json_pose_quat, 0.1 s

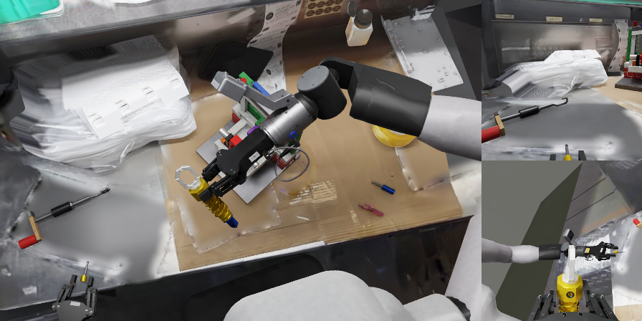R 323 50 300, -32 92 -21, 71 9 -70, 32. L 290 364 12, 88 -46 -11, -46 -89 0, 31. Camera 108 61 1099, 29 -10 -95, -34 -94 0
{"right": {"position": [0.323, 0.050, 0.300], "rotation": [0.612, -0.661, -0.410, -0.140], "gripper": 0.032}, "left": {"position": [0.290, 0.364, 0.012], "rotation": [0.157, 0.725, -0.178, 0.647], "gripper": 0.031}}

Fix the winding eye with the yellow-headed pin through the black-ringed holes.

{"right": {"gripper": 0.000}, "left": {"position": [0.291, 0.362, 0.012], "rotation": [0.155, 0.725, -0.175, 0.647], "gripper": 0.000}}
